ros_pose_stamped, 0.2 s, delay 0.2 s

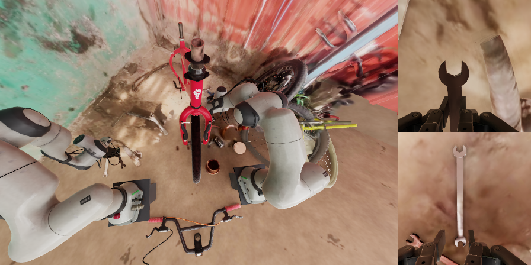R 618 -272 97, -1 0 -100, 31 -95 0, 34. L 293 631 65, -17 -8 -98, 43 -90 0, 18. Camera 102 -11 1106, 30 -9 -95, -12 -99 6
right_pose: {position: {x: 0.6182, y: -0.2719, z: 0.0973}, orientation: {x: -0.988, y: -0.154, z: 0.005, w: 0.001}}
right_gripper: {position: 0.0341}
left_pose: {position: {x: 0.2933, y: 0.6306, z: 0.0652}, orientation: {x: 0.971, y: 0.221, z: -0.090, w: 0.021}}
left_gripper: {position: 0.0179}

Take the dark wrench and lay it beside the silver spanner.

right_pose: {position: {x: 0.6258, y: -0.2703, z: 0.0279}, orientation: {x: -0.988, y: -0.154, z: 0.003, w: 0.001}}
right_gripper: {position: 0.0340}
left_pose: {position: {x: 0.2952, y: 0.6322, z: 0.0222}, orientation: {x: 0.971, y: 0.220, z: -0.089, w: 0.019}}
left_gripper: {position: 0.0000}
